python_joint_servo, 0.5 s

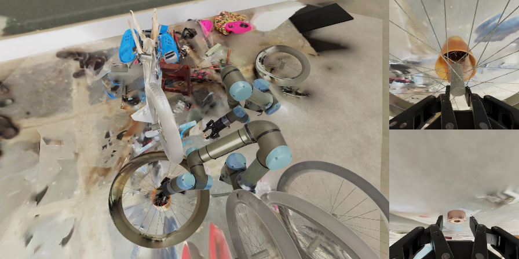R joints 133 -47 151 -245 -94 4, 260 91 0, 60 47 -65, -61 79 0, 57. L joints 124 -101 132 -153 -102 18, 349 638 191, 53 13 -84, -23 97 0, 33. Camera 9 975 1590, 18 -48 -86, -94 -35 0
right.servo_j([2.318, -0.817, 2.638, -4.269, -1.643, 0.068])
right.gripper.move(0.057)
left.servo_j([2.165, -1.762, 2.301, -2.662, -1.776, 0.317])
left.gripper.move(0.033)

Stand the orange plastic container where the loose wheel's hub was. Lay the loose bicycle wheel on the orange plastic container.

right.servo_j([2.317, -0.796, 2.634, -4.286, -1.642, 0.068])
right.gripper.move(0.056)
left.servo_j([2.165, -1.745, 2.316, -2.693, -1.775, 0.317])
left.gripper.move(0.000)
